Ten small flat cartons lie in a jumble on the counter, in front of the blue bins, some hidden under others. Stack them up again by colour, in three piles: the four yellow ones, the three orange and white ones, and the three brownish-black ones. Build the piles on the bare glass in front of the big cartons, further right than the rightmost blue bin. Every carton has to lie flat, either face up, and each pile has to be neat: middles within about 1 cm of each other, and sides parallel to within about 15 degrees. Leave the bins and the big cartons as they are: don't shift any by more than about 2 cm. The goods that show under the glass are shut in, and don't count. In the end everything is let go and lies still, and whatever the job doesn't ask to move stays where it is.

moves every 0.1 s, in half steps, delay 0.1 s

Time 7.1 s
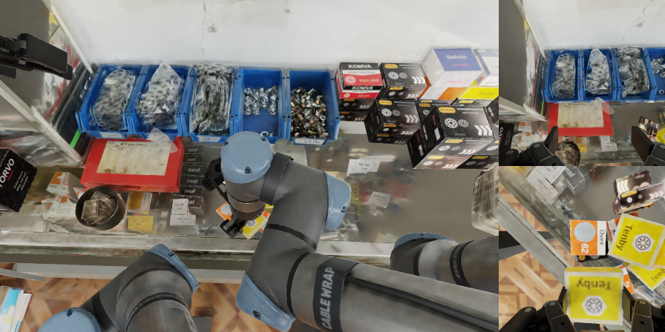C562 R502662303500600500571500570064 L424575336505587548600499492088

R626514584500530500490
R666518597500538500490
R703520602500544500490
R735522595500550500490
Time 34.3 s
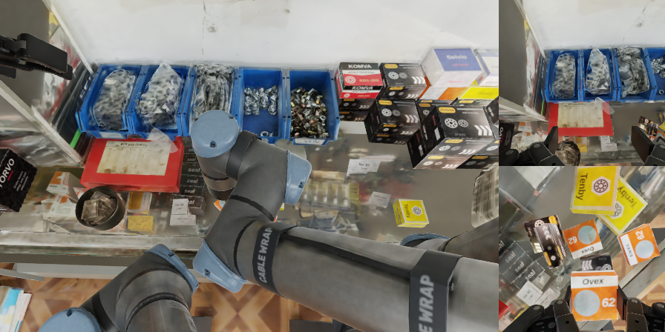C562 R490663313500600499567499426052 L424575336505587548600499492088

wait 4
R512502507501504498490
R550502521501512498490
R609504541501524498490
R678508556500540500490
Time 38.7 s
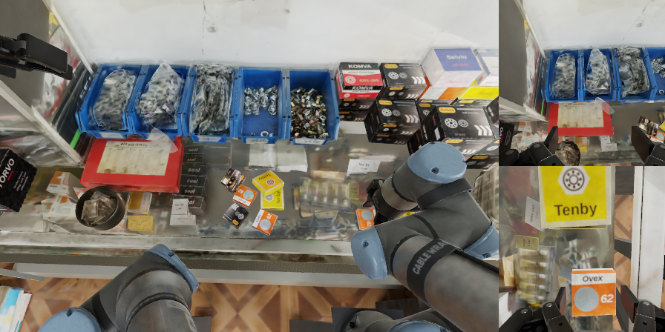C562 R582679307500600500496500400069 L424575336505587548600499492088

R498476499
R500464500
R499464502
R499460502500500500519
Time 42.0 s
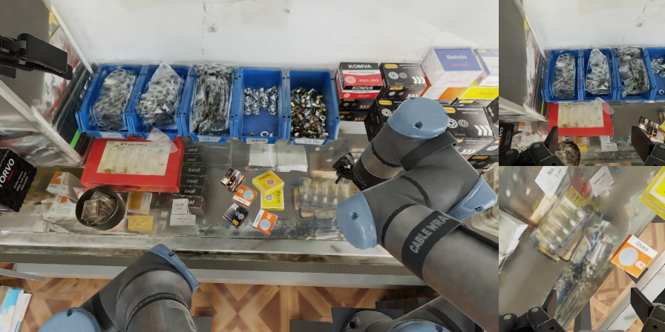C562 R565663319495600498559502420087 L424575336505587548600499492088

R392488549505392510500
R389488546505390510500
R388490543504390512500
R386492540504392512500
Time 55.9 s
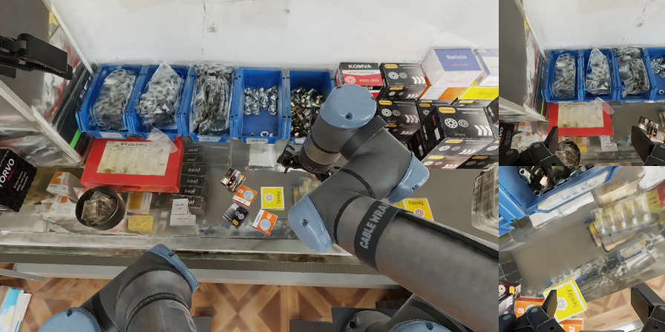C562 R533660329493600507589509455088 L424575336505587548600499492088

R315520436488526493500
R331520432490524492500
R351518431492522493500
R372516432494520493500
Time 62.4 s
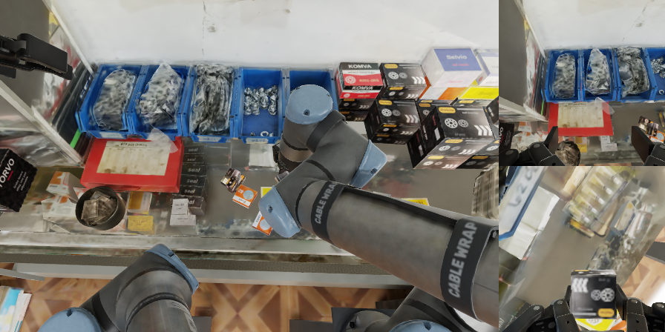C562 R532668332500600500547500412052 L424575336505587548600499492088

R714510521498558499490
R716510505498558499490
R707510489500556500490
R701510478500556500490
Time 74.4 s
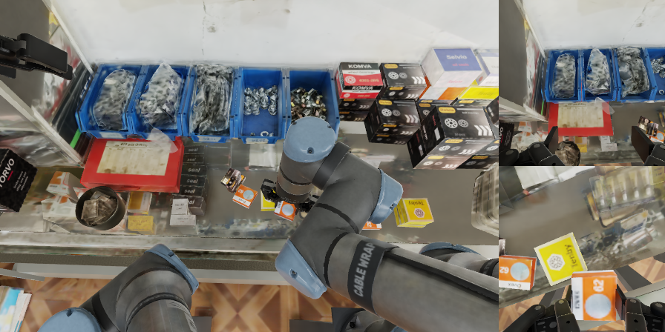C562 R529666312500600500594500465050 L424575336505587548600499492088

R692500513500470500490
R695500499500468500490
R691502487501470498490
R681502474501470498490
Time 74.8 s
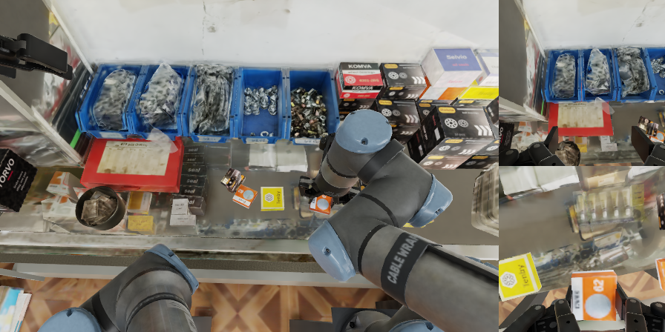C562 R551666315500600500597500477050 L424575336505587548600499492088

R667504467500472500490
R650504460500474500490
R628504461498478499490
R602504462498482499490
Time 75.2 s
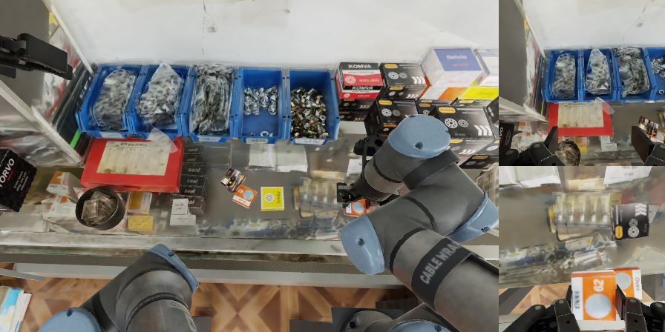C562 R571666312500600500599500488050 L424575336505587548600499492088

R573504470498486499490
R546504479500492500490
R526502486
R514502492
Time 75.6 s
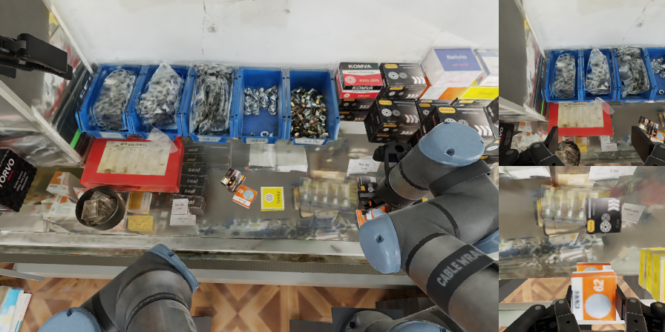C562 R581666308500600500600500495050 L424575336505587548600499492088

R506502496
R503502497
hold
hold
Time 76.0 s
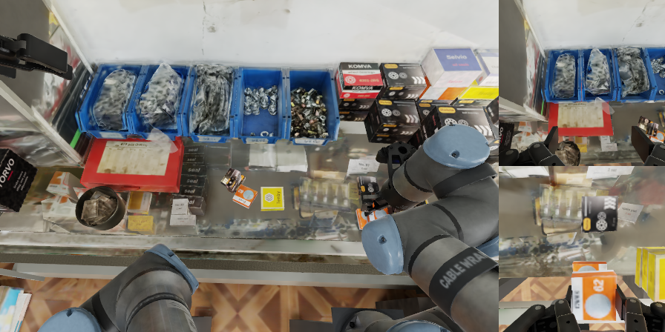C562 R583666308500600500600500495050 L424575336505587548600499492088

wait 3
R500512500
R500524500
R500536500
R500542500
R500534500
R500530500
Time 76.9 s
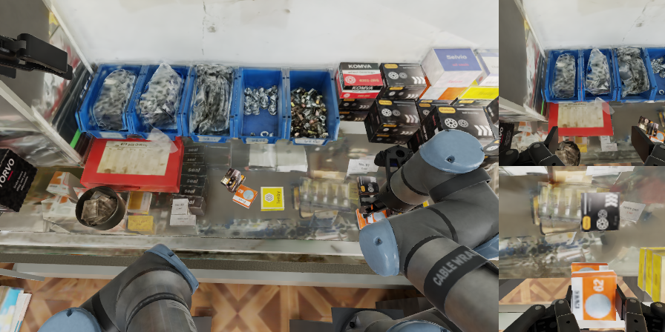C562 R583670307500600500600500495050 L424575336505587548600499492088

R500524500
R500518500498500499517
R500512500498500499517
R500508500500500500517
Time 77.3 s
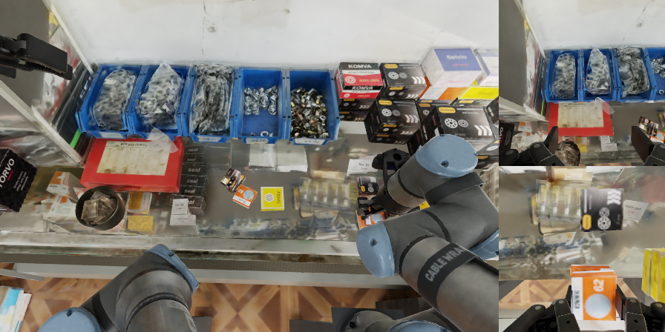C562 R583673307500600500600500495050 L424575336505587548600499492088

R500504500500500500517
R500502500500500500512
hold
R500488500
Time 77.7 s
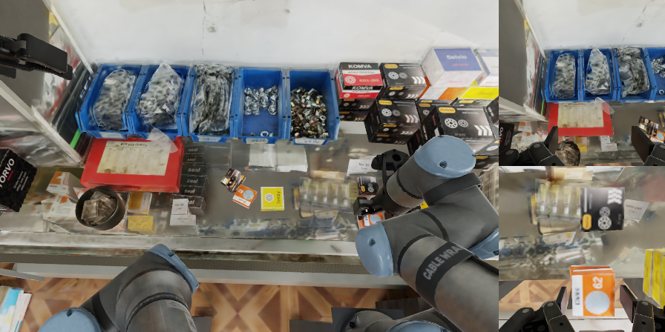C562 R583674307500600500600500495067 L424575336505587548600499492088

R500476500
R500464500
R499464502
R499460502500500500521
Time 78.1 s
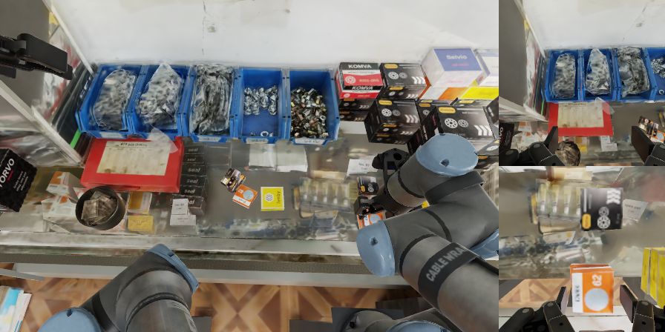C562 R583672307500600500600500495067 L424575336505587548600499492088

R499456502500500500521
R499452502500500500521
R499450502500500500521
R499454502500500500507
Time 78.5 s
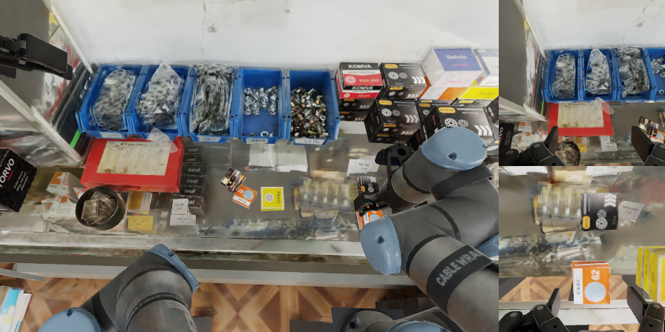C562 R583667307500600500600500495084 L424575336505587548600499492088

R499466502
R499476502
R500486500
R500492500
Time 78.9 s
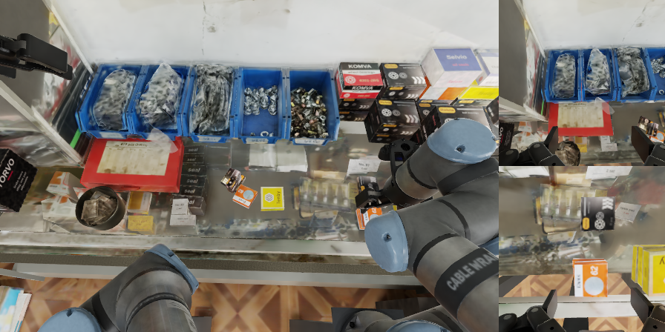C562 R583663307500600499600500495088 L424575336505587548600499492088

R500494500
R499496502
hold
hold
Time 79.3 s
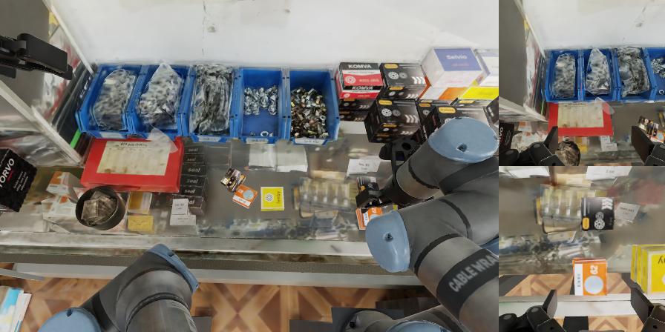C562 R583662307500600499600500495088 L424575336505587548600499492088

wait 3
R497502501502498501500
R493504508504496501500
R482506519506492502500
R472512530509488504500
R458516544512484507500
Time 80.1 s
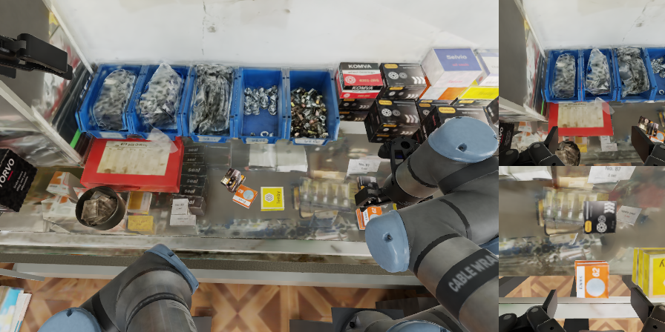C562 R582662309499600501600501497088 L424575336505587548600499492088

R445518556516478508500
R432522566520474510500
R419524574524470511500
R406524578525466512500
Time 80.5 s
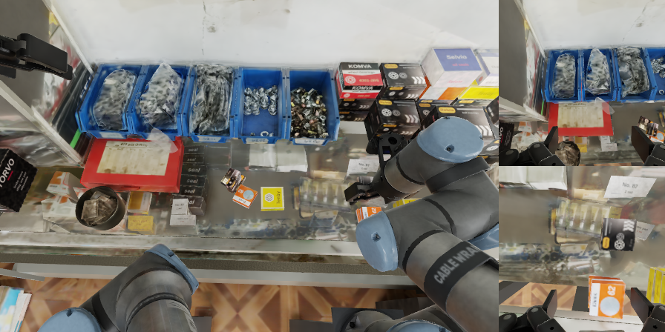C562 R576664315496600508600504505088 L424575336505587548600499492088

R395524580529462513500
R385524578530460516500
R375522575532456516500
R368518568534454517500
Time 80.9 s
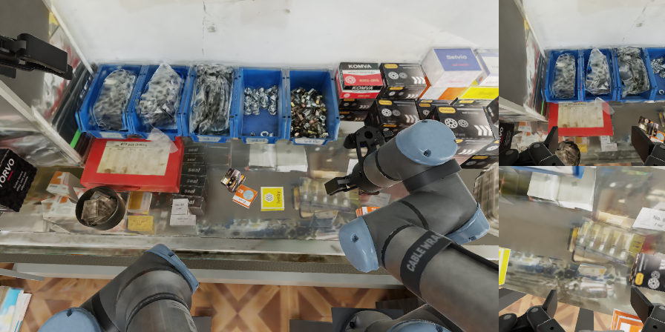C562 R563667325488598518598508521088 L424575336505587548600499492088

R362514559536452518500
R358510549538452519500
R355506539540450519500
R355502527540450519500
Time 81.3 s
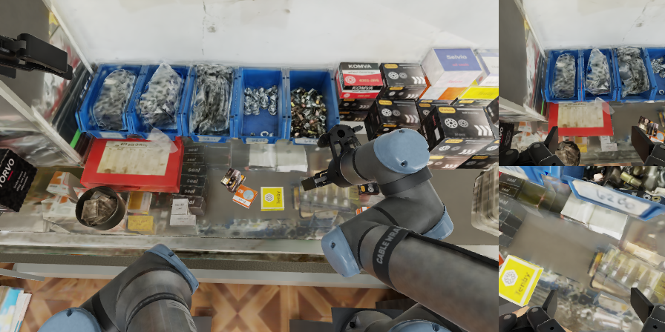C562 R547668333477593529591510541088 L424575336505587548600499492088

R357498516539450521500
R363494506539452521500
R369488495537452520500
R377484486537454520500
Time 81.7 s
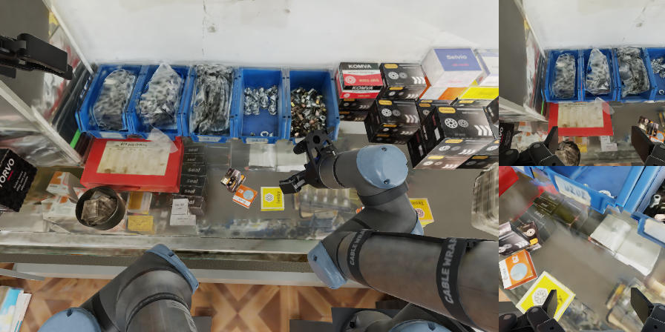C562 R530668336462584538579509560088 L424575336505587548600499492088

R385480476536456518500
R394478470534460517500
R404478466532462516500
R415478464530466516500
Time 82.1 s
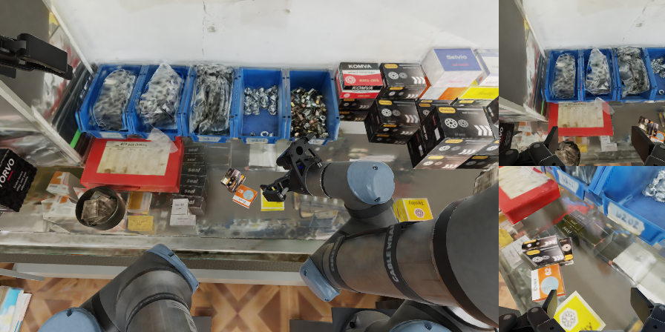C562 R515666334448575542566504575088 L424575336505587548600499492088

R427478462527468514500
R439480464523472513500
R451482466519476512500
R461484473515482510500
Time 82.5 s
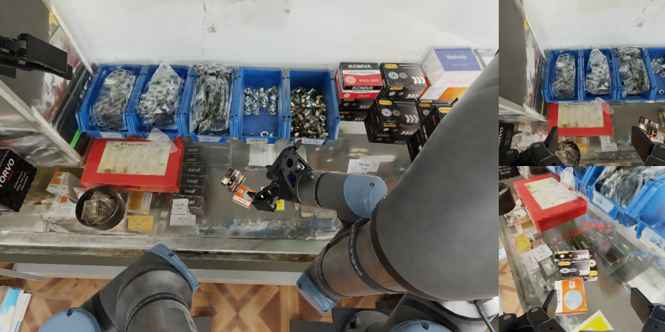C562 R506663330438566542555499583088 L424575336505587548600499492088

R474490479511488506500
R483494487507492505500
R492498493
R497500497
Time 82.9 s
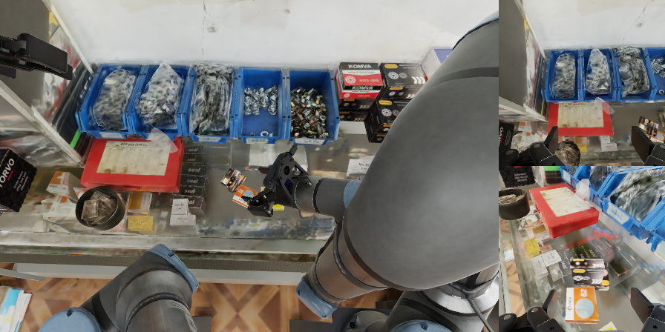C562 R502661327433562542550496586088 L424575336505587548600499492088

hold
hold
hold
hold
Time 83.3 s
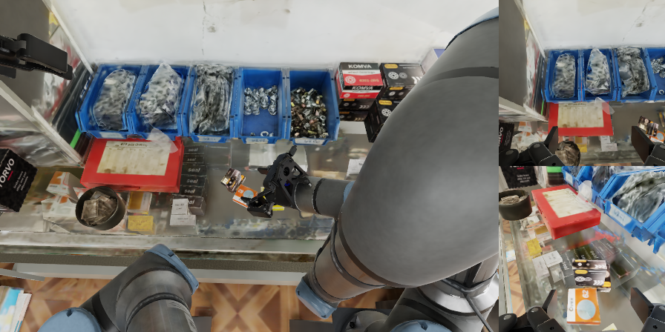C562 R501661327432561541549496587088 L424575336505587548600499492088

R492508503500500500483
R484514509501500498483
R475520514501500498483
R470524518
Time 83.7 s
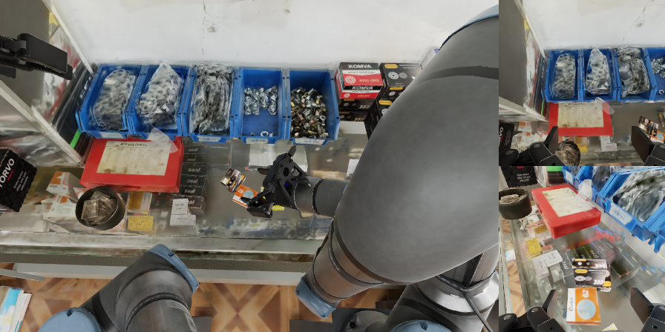C562 R501662327432561541549496587080 L424575336505587548600499492088

R467528520
R467528520
R465530519
R465530519
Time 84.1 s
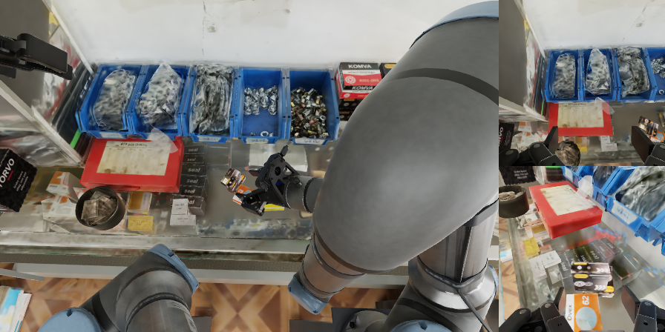C562 R497665330433562541549495587070 L424575336505587548600499492088

R464530521
R466528521
R471524519
R477518515
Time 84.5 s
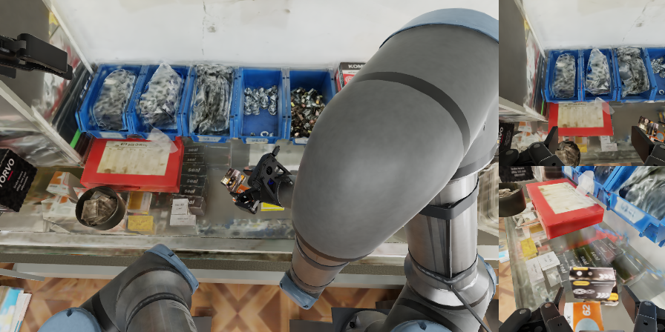C562 R493669332433562541549495587070 L424575336505587548600499492088

R484512509500500500460
R490506505500500500460
R496500500500500500460
hold
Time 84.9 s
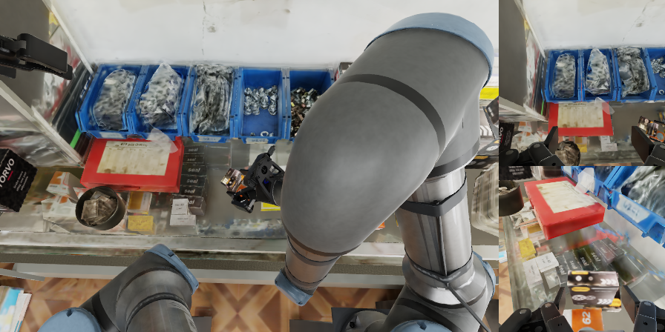C562 R491671333433562541549495587063 L424575336505587548600499492088

R501496498500500500460
R503496499500500500460
R503484499500500500460
R500472500500500500460
